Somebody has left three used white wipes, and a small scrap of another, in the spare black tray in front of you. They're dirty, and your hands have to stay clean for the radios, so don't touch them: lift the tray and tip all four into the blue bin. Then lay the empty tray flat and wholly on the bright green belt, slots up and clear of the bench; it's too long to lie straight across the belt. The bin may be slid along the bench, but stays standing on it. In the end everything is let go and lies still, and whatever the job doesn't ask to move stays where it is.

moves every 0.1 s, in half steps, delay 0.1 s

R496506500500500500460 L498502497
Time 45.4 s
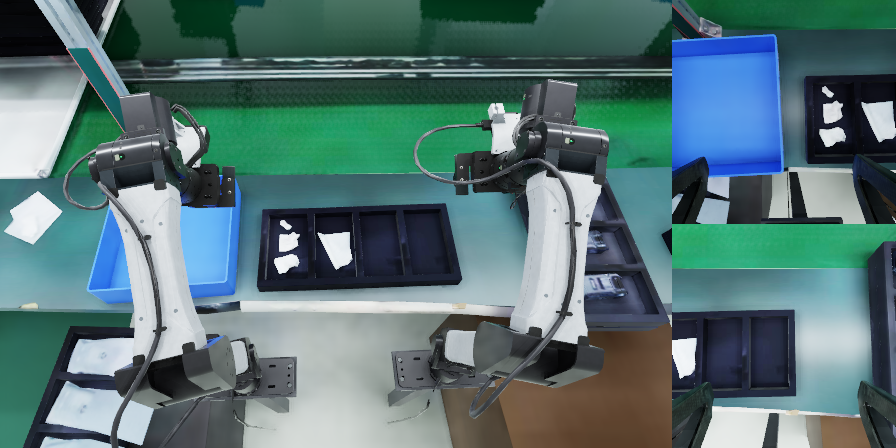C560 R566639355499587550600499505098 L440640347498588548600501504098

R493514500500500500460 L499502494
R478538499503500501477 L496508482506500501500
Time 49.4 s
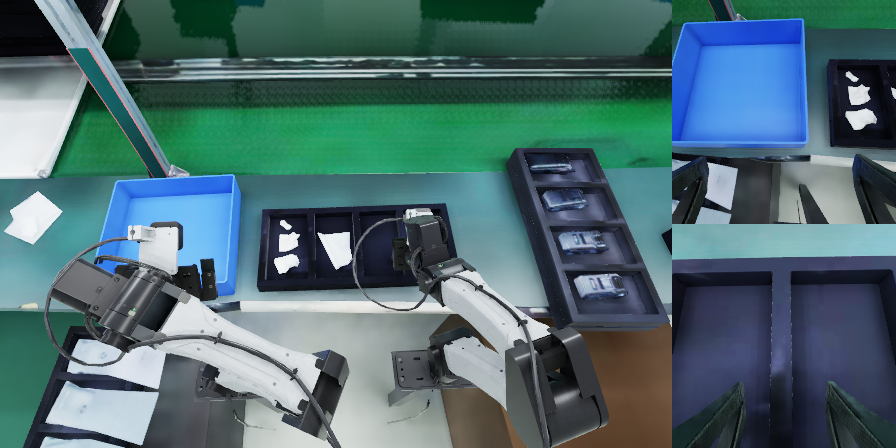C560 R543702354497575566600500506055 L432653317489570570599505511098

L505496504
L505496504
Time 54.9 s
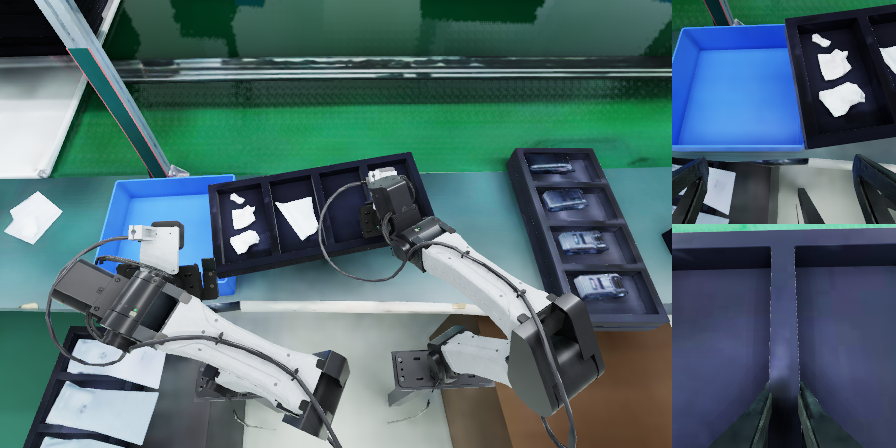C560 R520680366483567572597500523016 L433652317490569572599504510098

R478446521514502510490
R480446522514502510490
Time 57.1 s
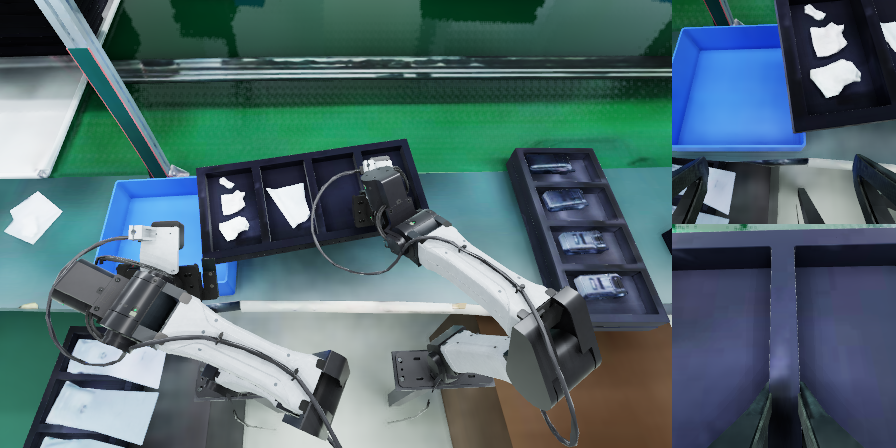C560 R516673370481562576598503522016 L433652317490569572599504510098

R500496500
R500496500
R500496500
R500496500
R500496500
R500496500
R496494500503498501490
R489492502
R466482509509496499490
R440472516513494499490
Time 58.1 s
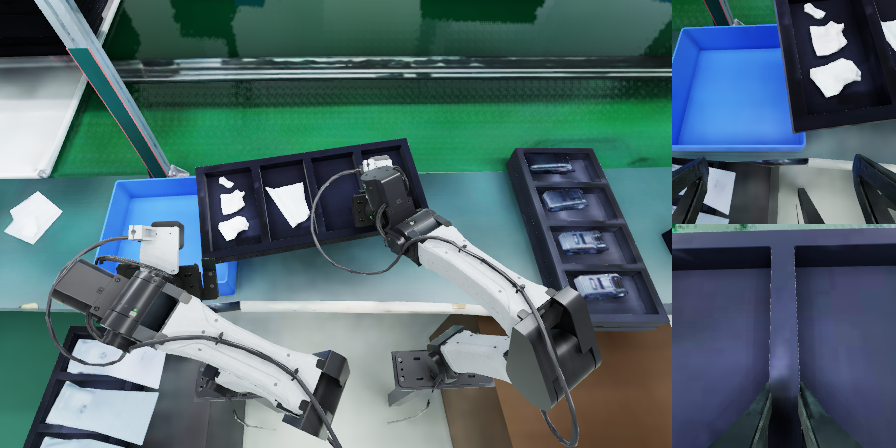C560 R515672370480561577597503523016 L433652317490569572599504510098

R421472521518494496490
R424482521518498491490
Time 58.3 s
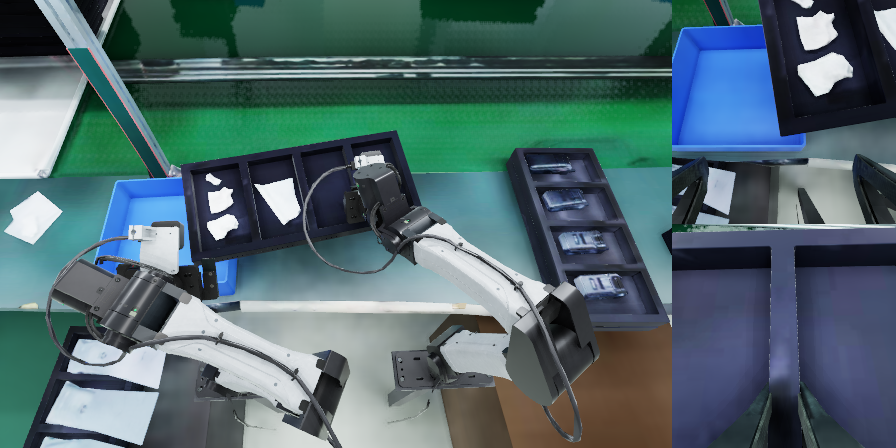C560 R509668371476557579596504527016 L433652317490569572599504510098

R431486522519500488490
R434484522521502489490
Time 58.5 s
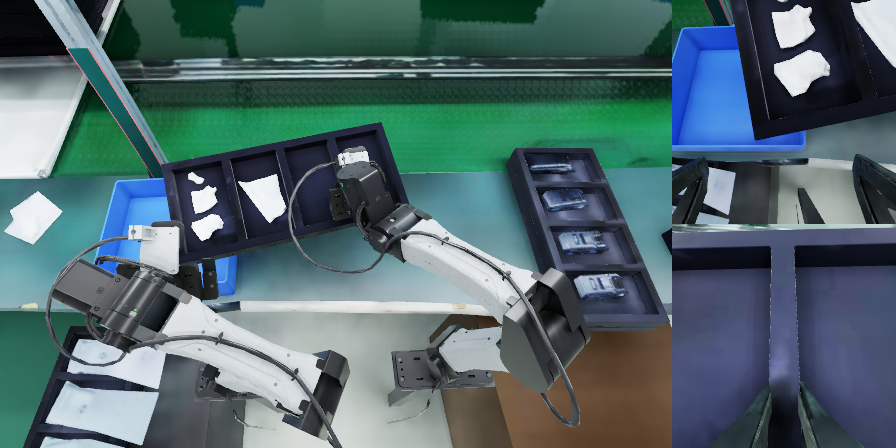C560 R501665372473553581595503530016 L433652317490569572599504510098

R432480523526502489490
R435482521527502486490
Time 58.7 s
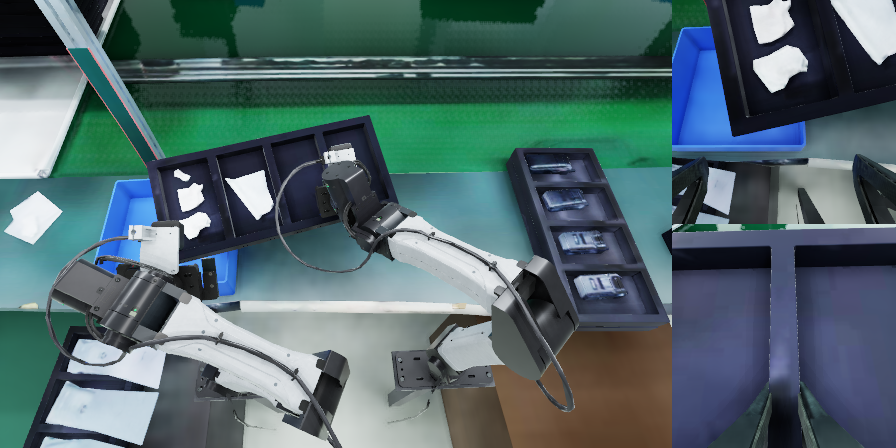C560 R494663374472548583595501531016 L433652317490569572599504510098

R436482518530502484490
R436482518534504483490
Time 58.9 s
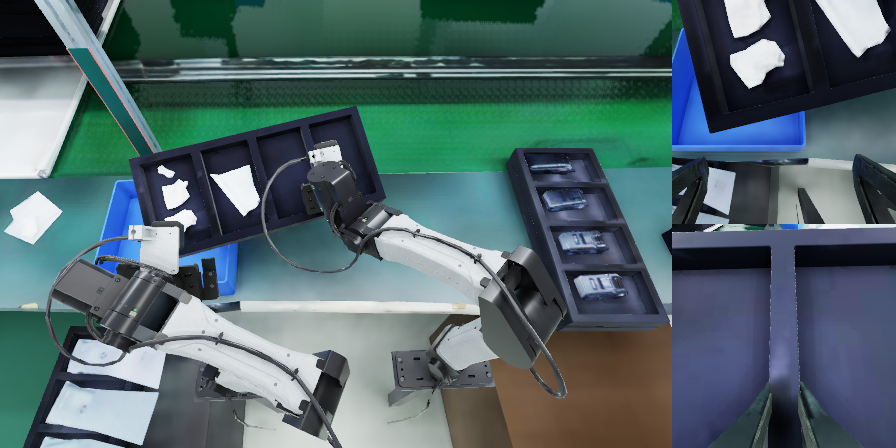C560 R487660376471541586595499533016 L433652317490569572599504510098

R450486515530506484490
R451490512532506480490
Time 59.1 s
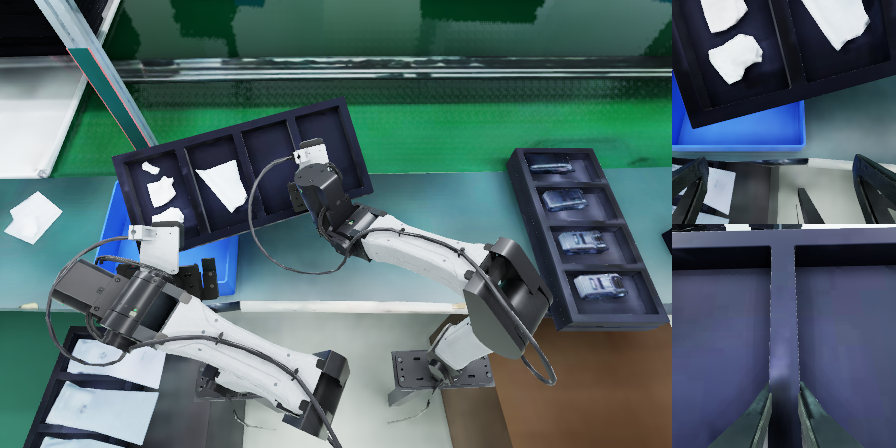C560 R481657377469532590594496534016 L433652317490569572599504510098

R446486512538506478490
R460496508528506480490
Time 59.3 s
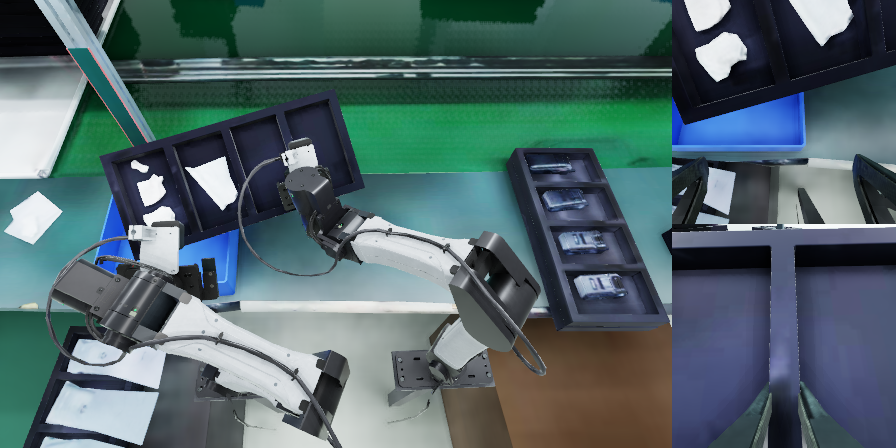C560 R476654378469523592594493533016 L433652317490569572599504510098

R460504504527508476490
R454498505536508478490
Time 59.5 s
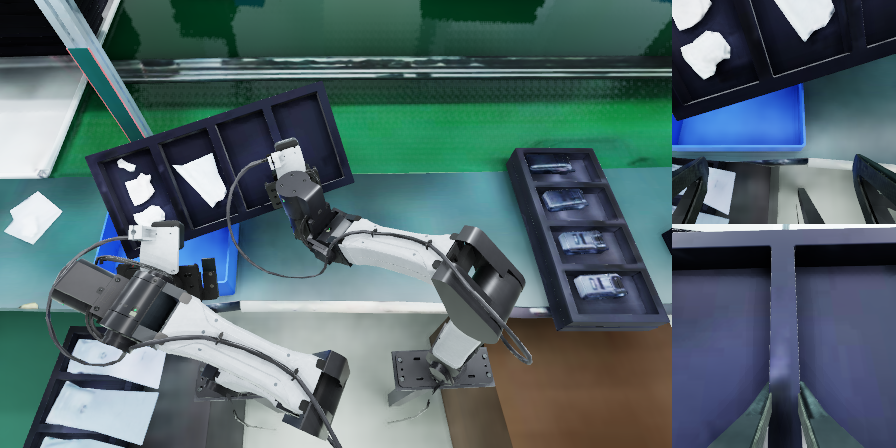C560 R471651379469515594594488533016 L433652317490569572599504510098

R443494503541506479490
R442504501541506472490
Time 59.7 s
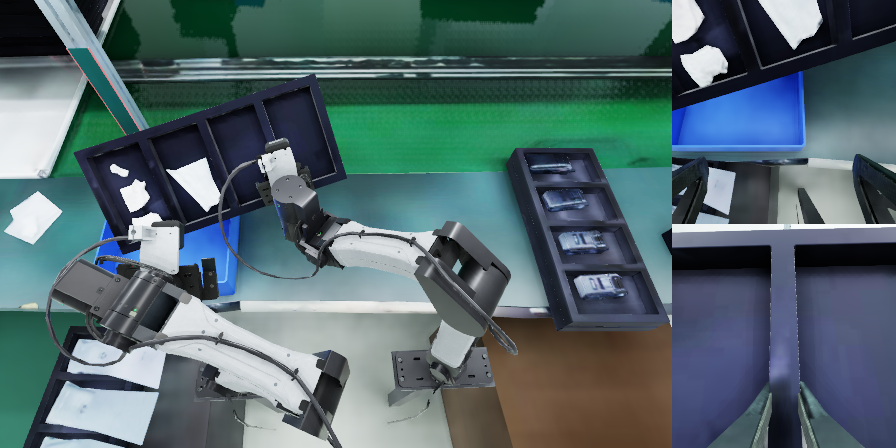C560 R466647379469503595594486531016 L433652317490569572599504510098

R446510501540506470490
R447510498542506469490
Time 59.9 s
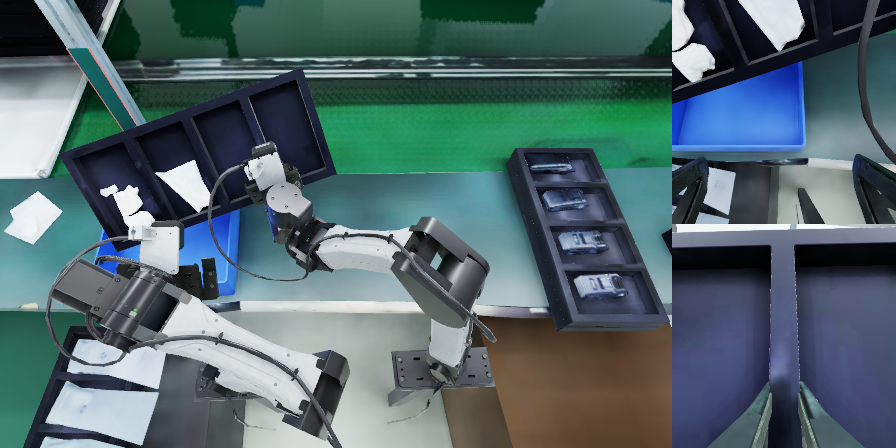C560 R461645379469490594594481529016 L433652317490569572599504510098

R447510498542506469490
R444510497542504469490
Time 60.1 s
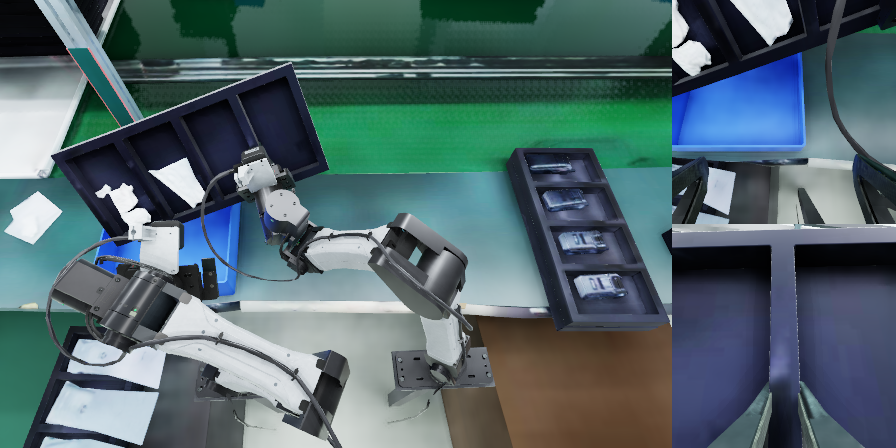C560 R458643379470479593594476525016 L433652317490569572599504510098

R441508496543500466490
R440506495544494468490
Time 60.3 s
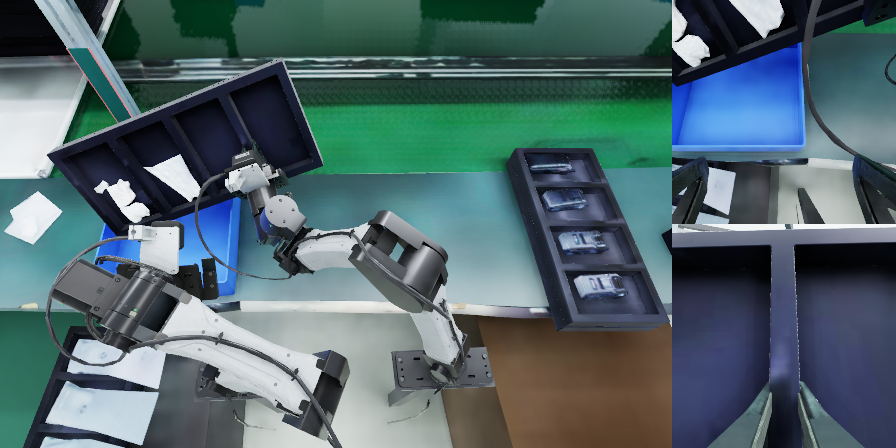C560 R454641380470468590594471521016 L433652317490569572599504510098

R438500499545490470490
R439496505545488470490
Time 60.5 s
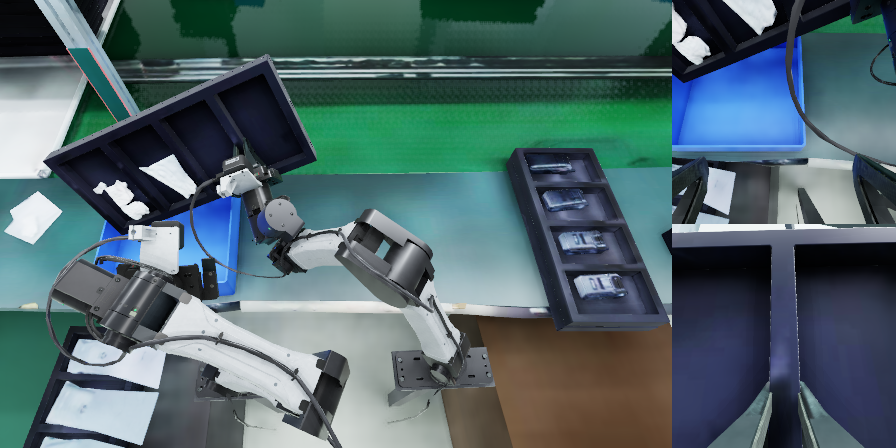C560 R450639379467459585592465518016 L433652317490569572599504510098

R444490512545484470490
R453486522546482471490
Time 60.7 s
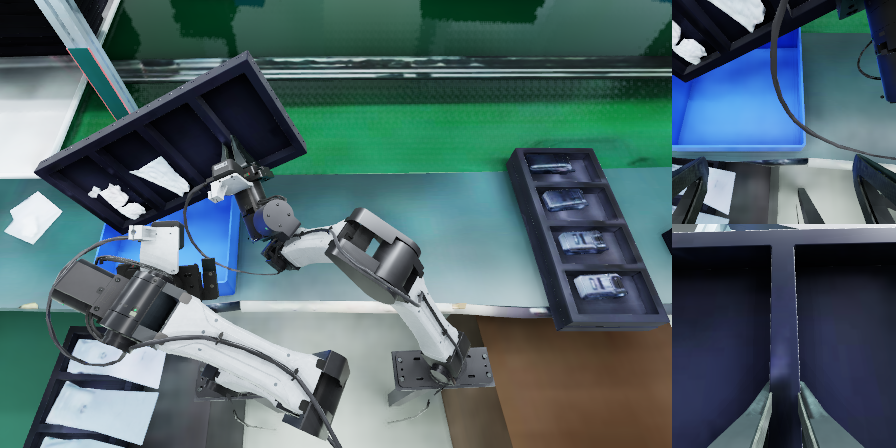C560 R445636379462451578590459518016 L433652317490569572599504510098

R458486526547480473490
R456488520546476476490
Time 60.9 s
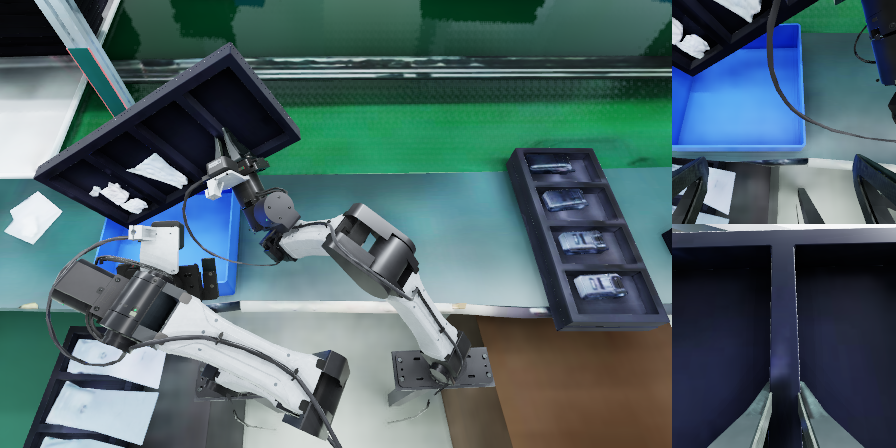C560 R442632381456444570587453517016 L433652317490569572599504510098

R454496510545474477490
R453498501543472478490
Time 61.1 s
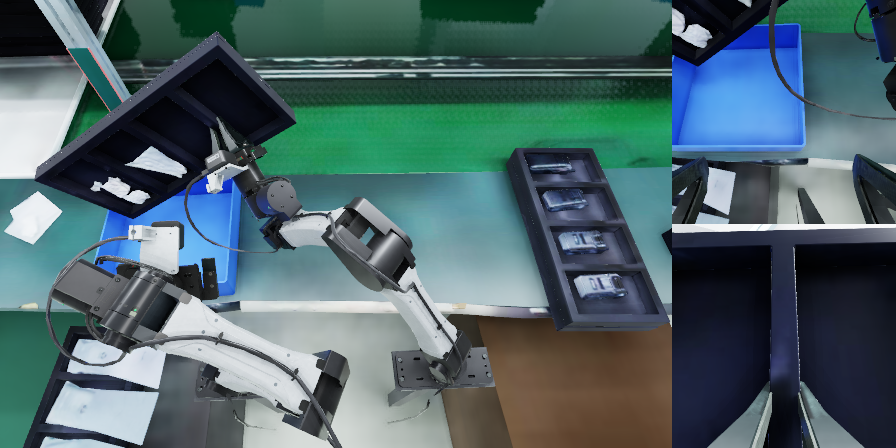C560 R440629383450437560584449516016 L433652317490569572599504510098

R454498491543472483490
R458496486544472484490
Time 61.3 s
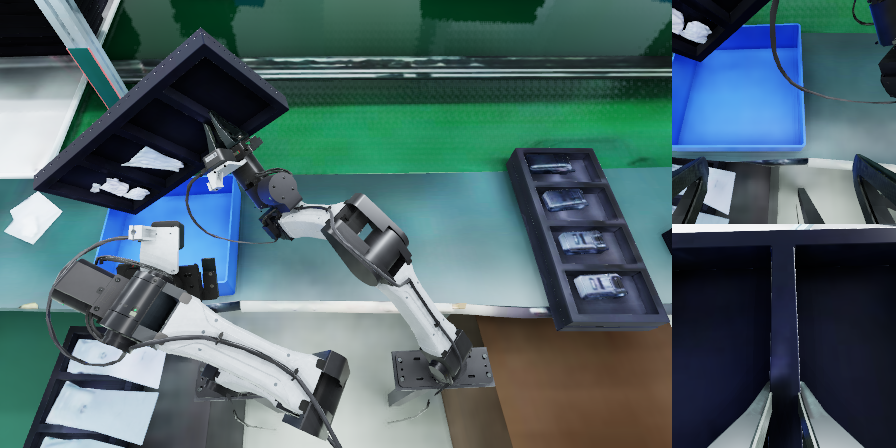C560 R436626383444432548581445517016 L433652317490569572599504510098

R460500478543474485490
R463502474543476485490
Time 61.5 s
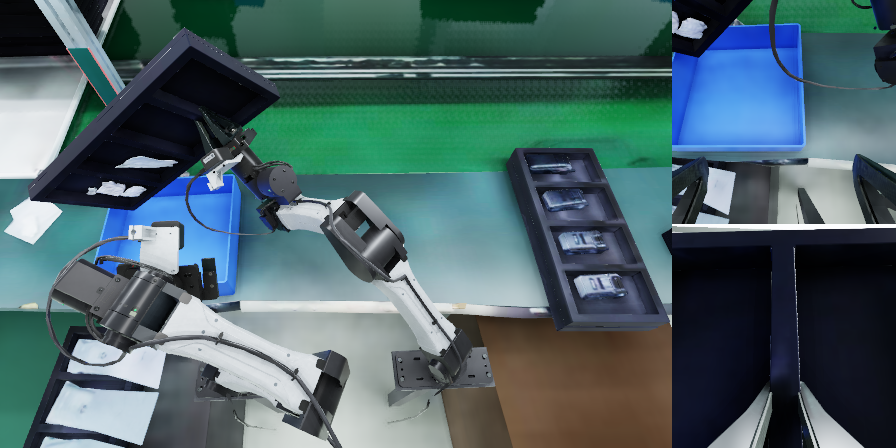C560 R434622381439428534579441517016 L433652317490569572599504510098

R465506470543478485490
R467512466543480485490
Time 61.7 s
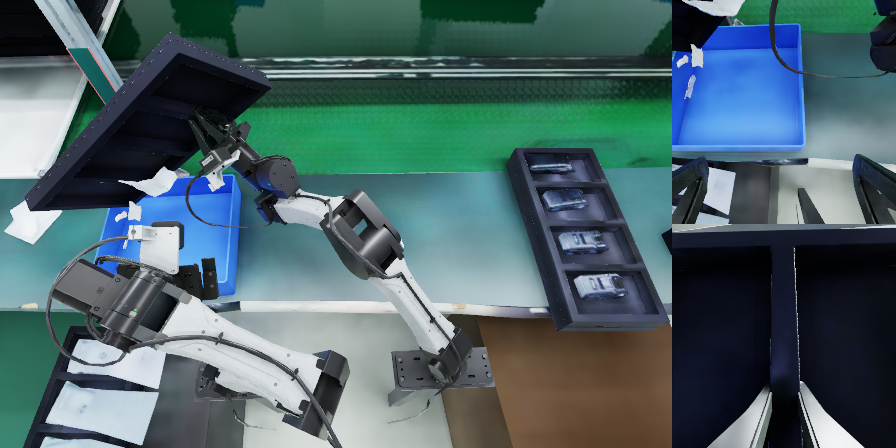C560 R431618378436425520577438515016 L433652317490569572599504510098

R473514465541484486490
R477514463542486488490
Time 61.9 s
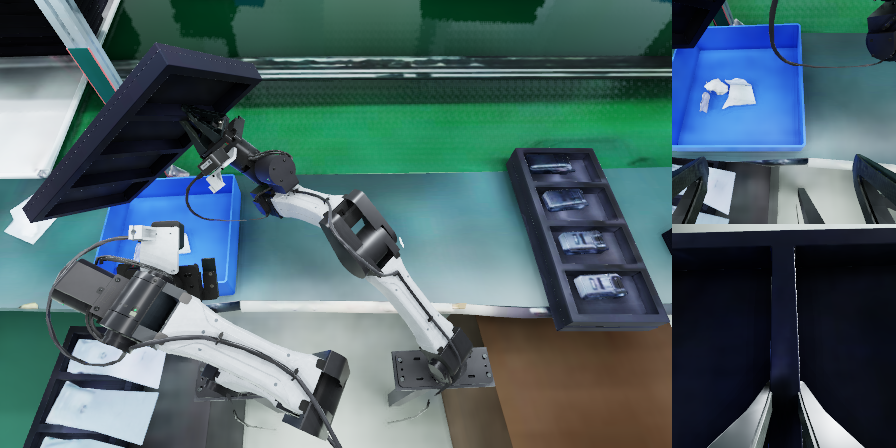C560 R429615373434425506575435512016 L433652317490569572599504510098

R486502459542490492490
R494492457543494494490
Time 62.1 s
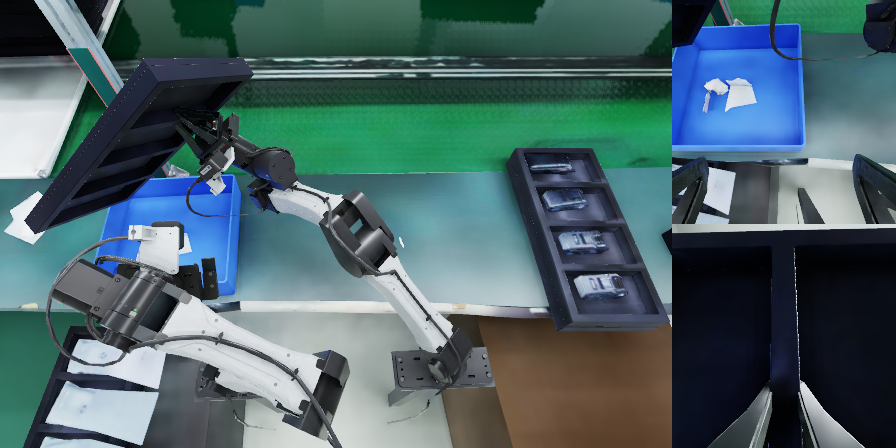C560 R428613368433426492574433509016 L433652317490569572599504510098

R502482454544498499490
R508474455544500503490
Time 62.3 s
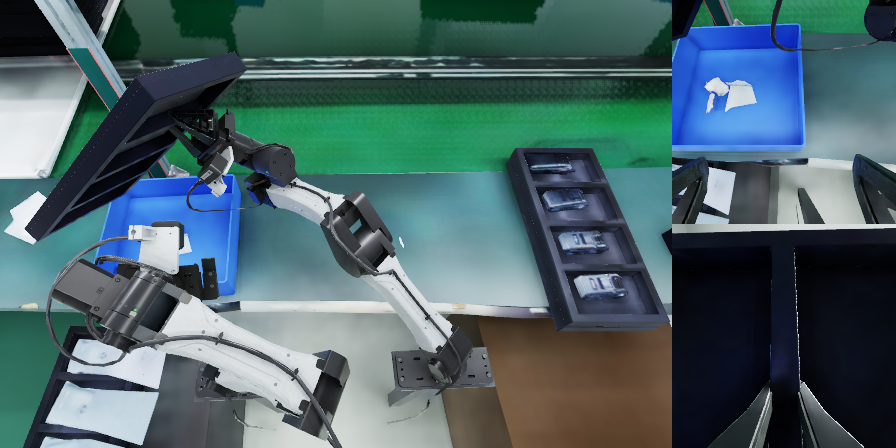C560 R428609362434428479573432504016 L433652317490569572599504510098

R514468454544504506490
R516468454540506508490
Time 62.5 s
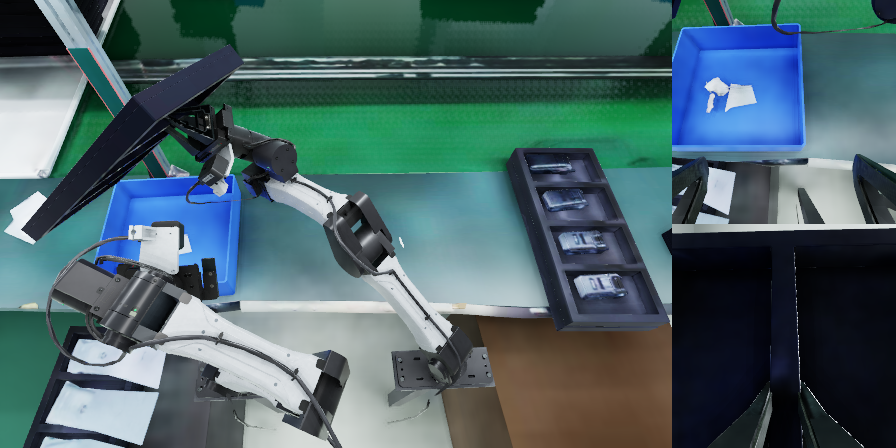C560 R430603356436430467575434496016 L433652317490569572599504510098

R518468453539508509490
R526452446542510514490
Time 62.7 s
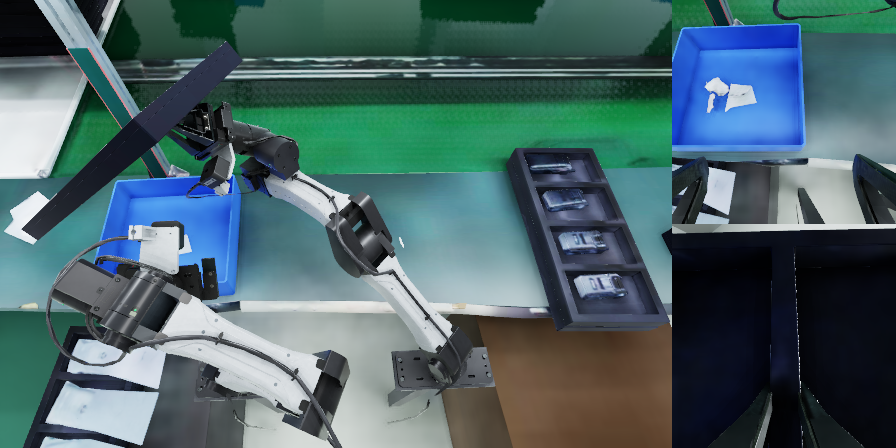C560 R431601351437434458575435490016 L433652317490569572599504510098

R531444448539510518490
R534436448537510522490
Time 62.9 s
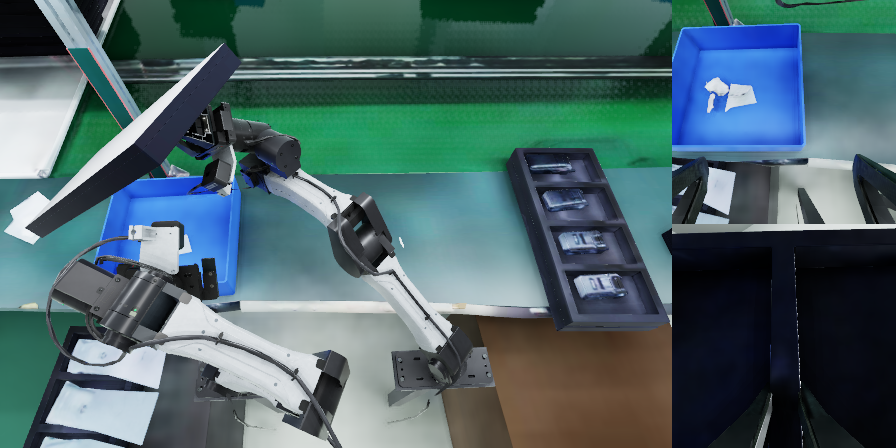C560 R433599347438439451575436483016 L433652317490569572599504510098

R531442462524510520490
R524452478516510518490
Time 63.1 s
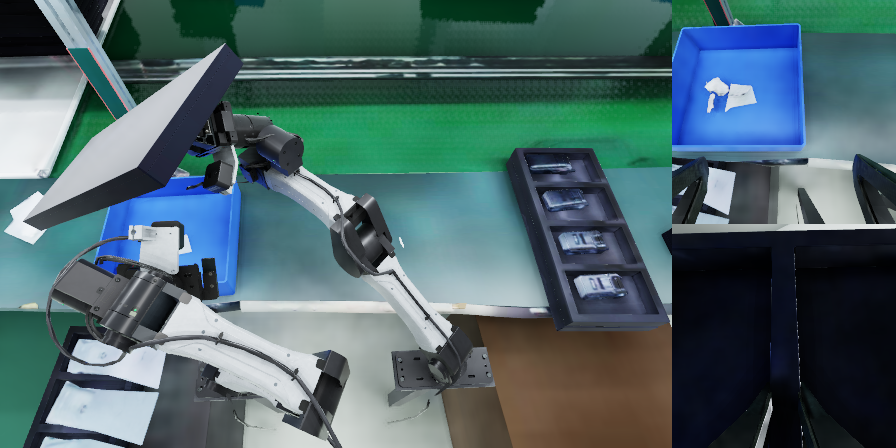C560 R435596343439443445577440477016 L433652317490569572599504510098

R516466492505510516490
R510476501501508513490
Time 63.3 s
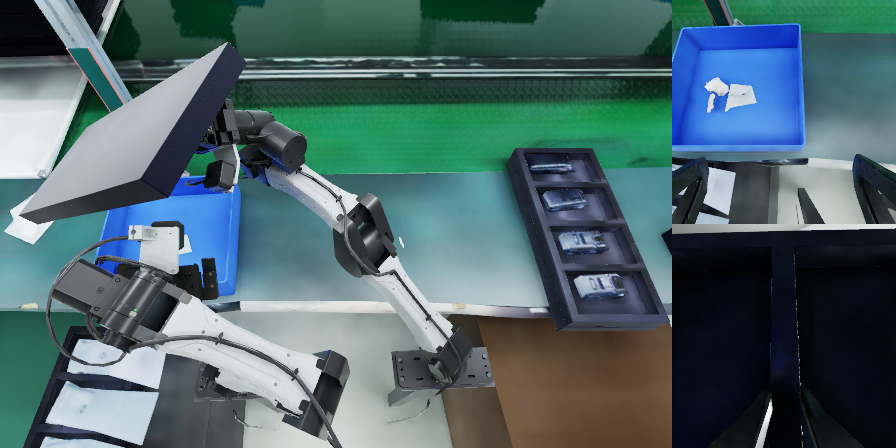C560 R436594341440444443578443474016 L433652317490569572599504510098

R508478505498508513490
R509478506497508514490
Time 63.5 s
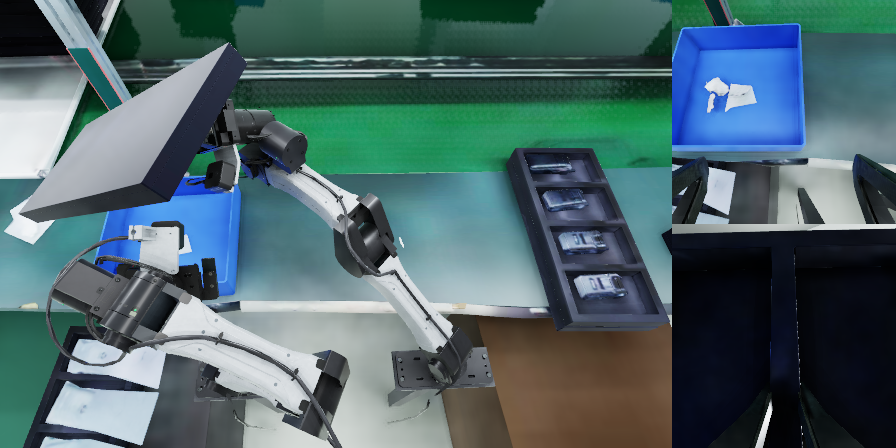C560 R436594340440445442578443473016 L433652317490569572599504510098

R509476506497508514490
R507476507495508515490
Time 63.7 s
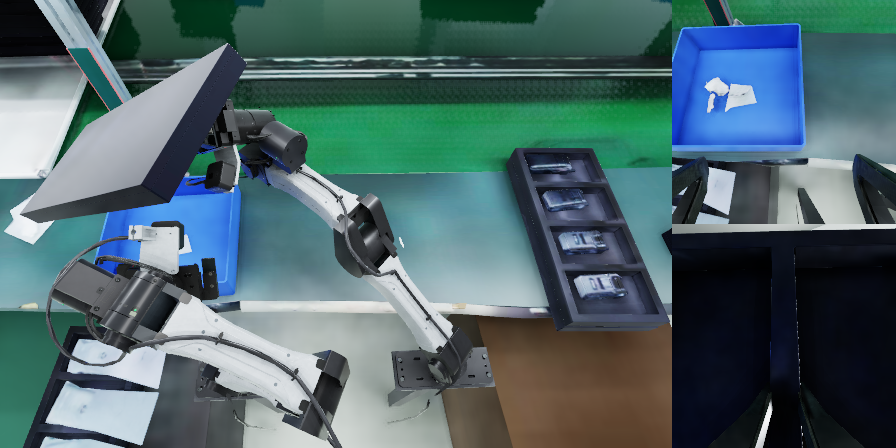C560 R436594340439445442578443473016 L433652317490569572599504510098

R509476506495508515490
R509476506495508515490
R507476507495508515490
R507476507495508515490
R509476506495508515490
R509476506495508515490
R507476507494508513490
R508476509494508513490
R508476509494508513490
R507476507494508513490
R507476507494508513490
R507478507494508513490
R508478509494508513490
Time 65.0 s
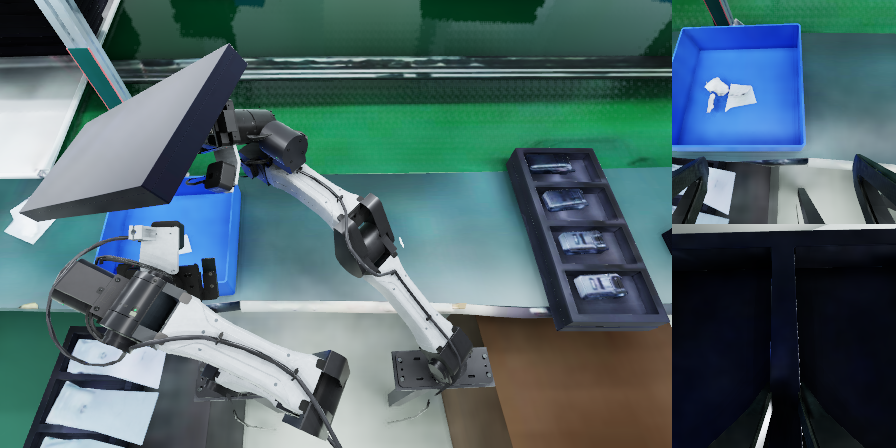C560 R436594340439445442578444472016 L433652317490569572599504510098

R506478510494506513490
R506478510494506513490
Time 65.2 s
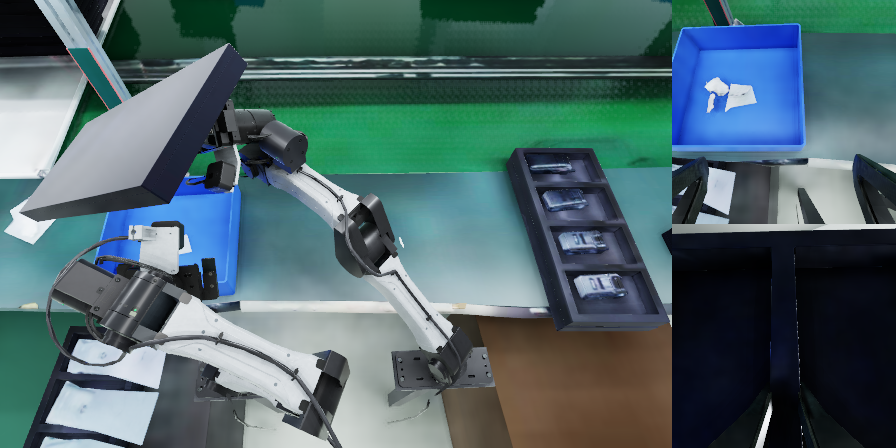C560 R436594340439445442578443472016 L433652317490569572599504510098

R507478507494506513490
R503488512493508511490
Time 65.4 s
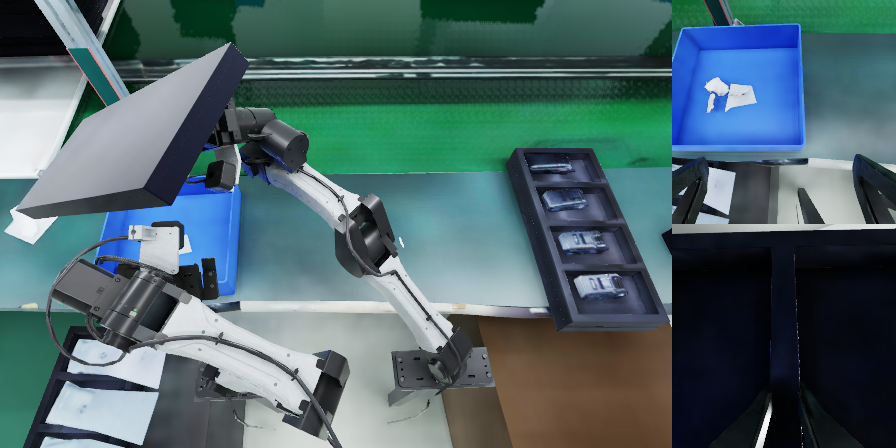C560 R437592339440445441578445471016 L433652317490569572599504510098

R501490516492508510490
R500488514492506510490
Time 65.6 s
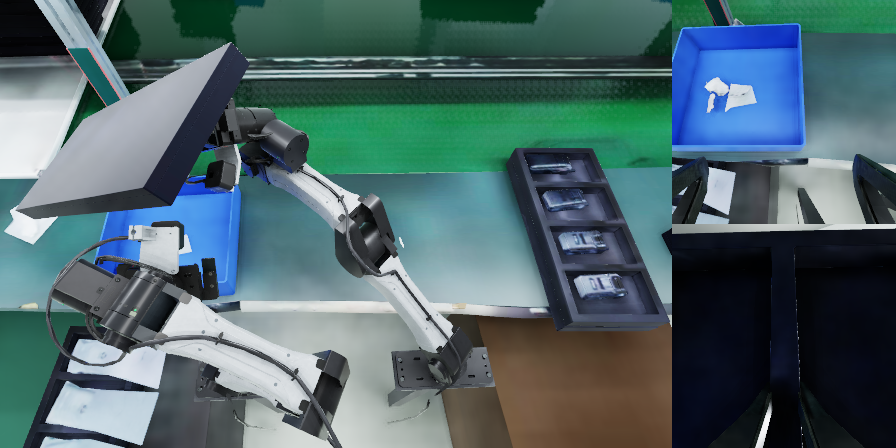C560 R437593340440446441578445471016 L433652317490569572599504510098

R503484512493506511490
R505484511494506513490
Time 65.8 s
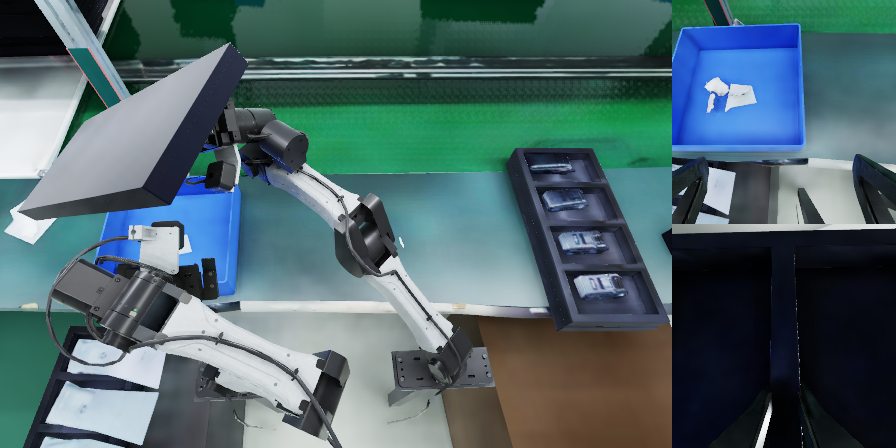C560 R437593340440446441578444471016 L433652317490569572599504510098

R503486512493508511490
R502488515493508511490
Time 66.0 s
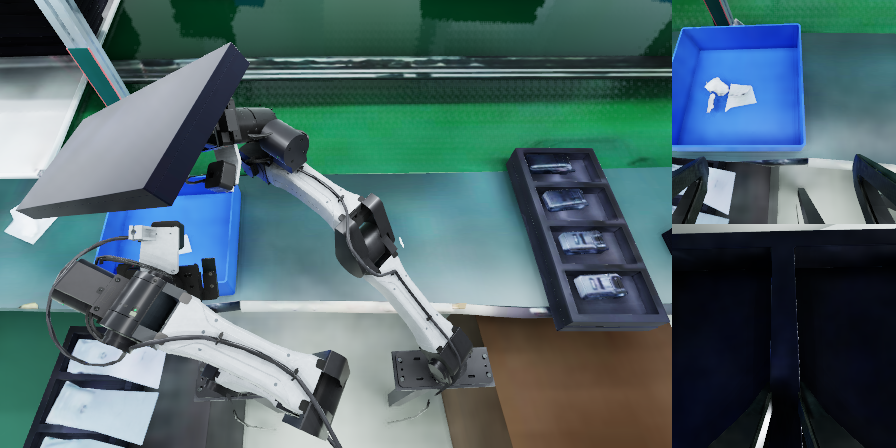C560 R437592339440446441578445471016 L433652317490569572599504510098

R501490516490506511490
R502486515490506511490
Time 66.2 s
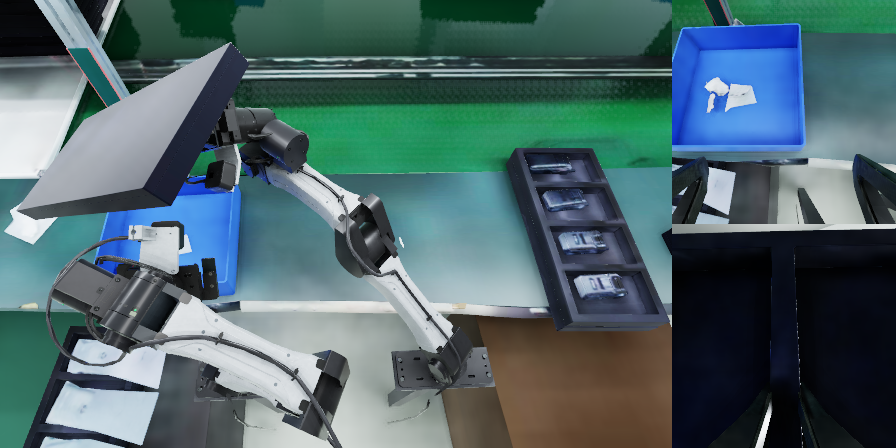C560 R437592339440446441578445471016 L433652317490569572599504510098

R502486515490506511490
R501486516490508511490
R500486519487508510490
R499486529478510509490
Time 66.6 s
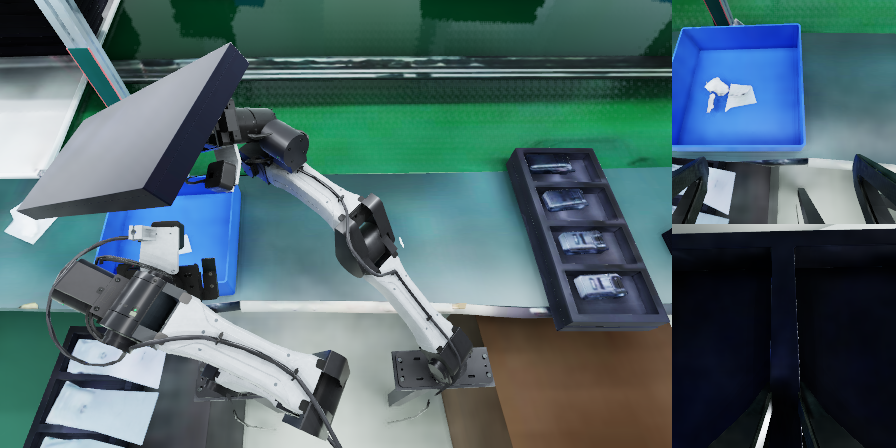C560 R437593340440446441578444472016 L433652317490569572599504510098

R499480536469510510490
R505474542460514511490
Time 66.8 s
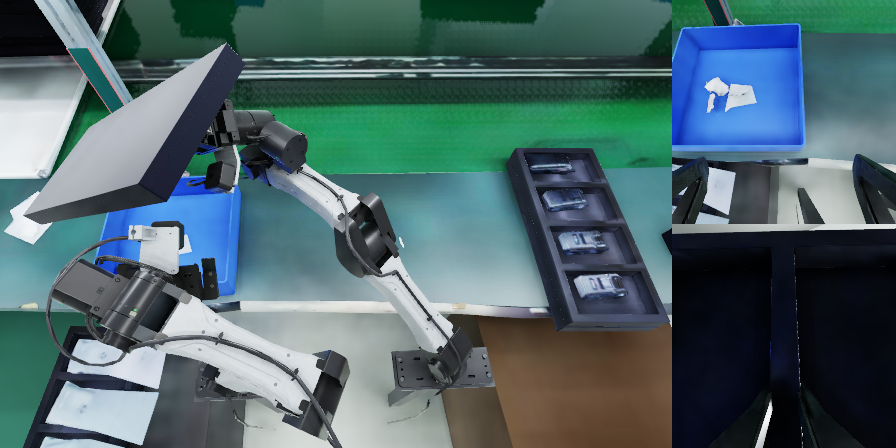C560 R435595342437445445576440474016 L433652317490569572599504510098

R511470548451518512490
R515472550446520512490
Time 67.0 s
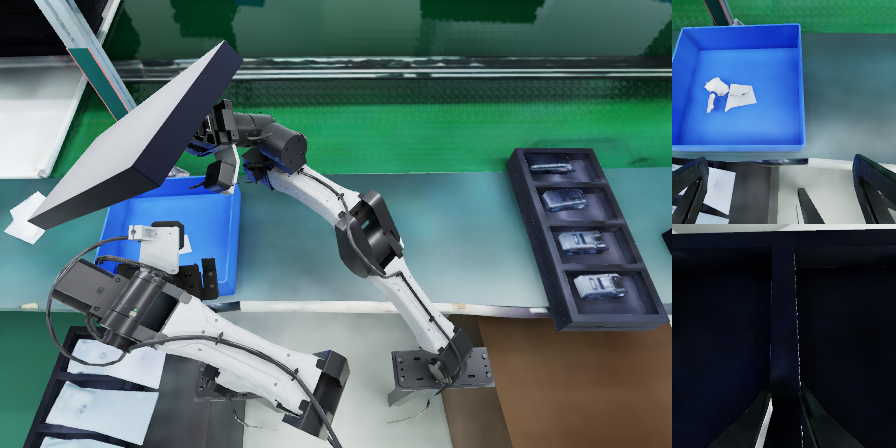C560 R435595343436442449574436478016 L433652317490569572599504510098

R519476549444522516490
R522484550443524514490
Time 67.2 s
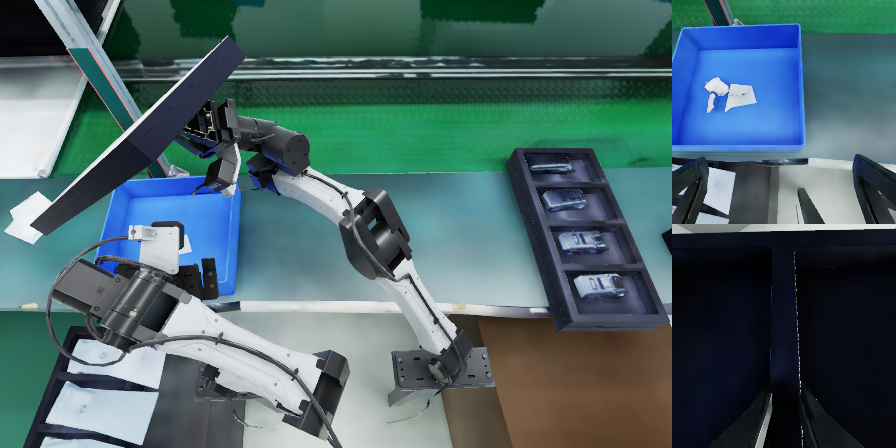C560 R435595346434438458573433484016 L433652317490569572599504510098

R523494549442524513490
R529502546441526511490
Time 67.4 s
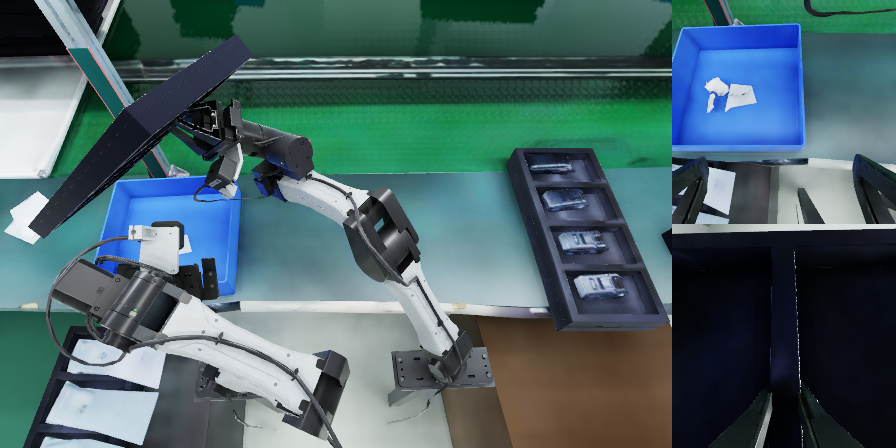C560 R436596349432434469572431490016 L433652317490569572599504510098

R532506544441526511490
R536514543441526511490
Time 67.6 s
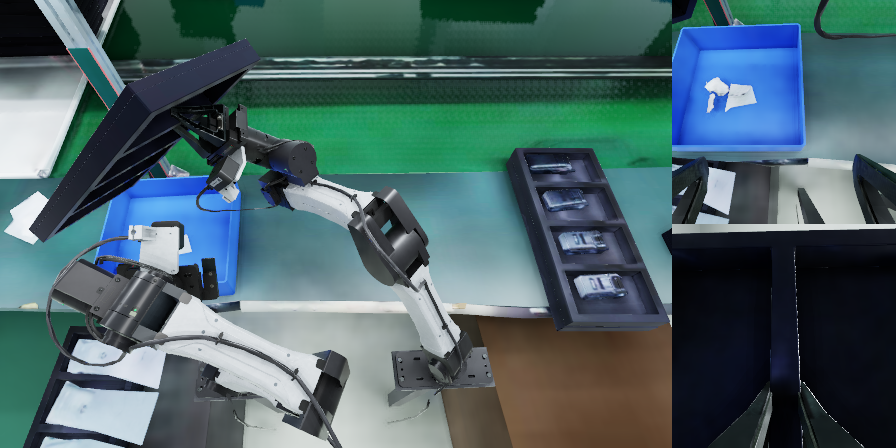C560 R438597351430431480571430497016 L433652317490569572599504510098

R539522544440526509490
R544534544440526509490
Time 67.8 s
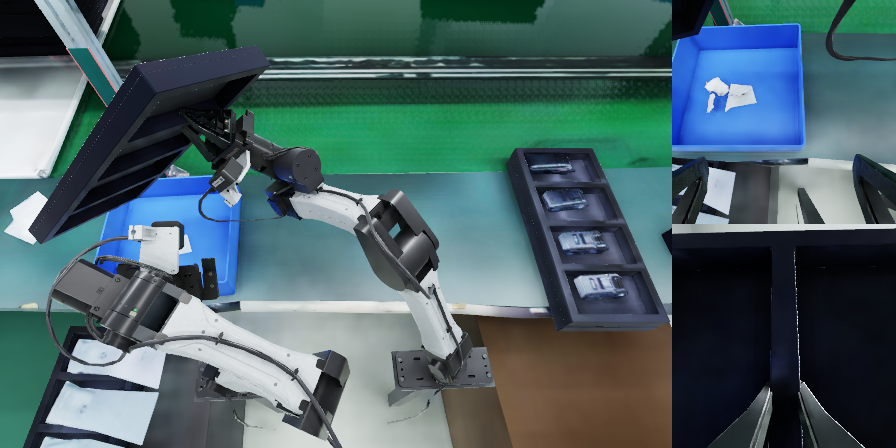C560 R440599353430429492571430502016 L433652317490569572599504510098

R548540543439524507490
R551548541439524507490
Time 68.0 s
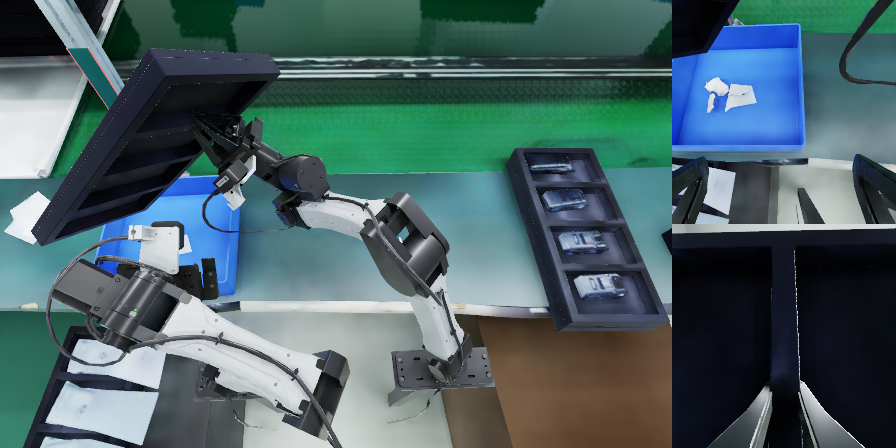C560 R443602355430429505571430509016 L433652317490569572599504510098

R558552540440524509490
R562560539440524509490
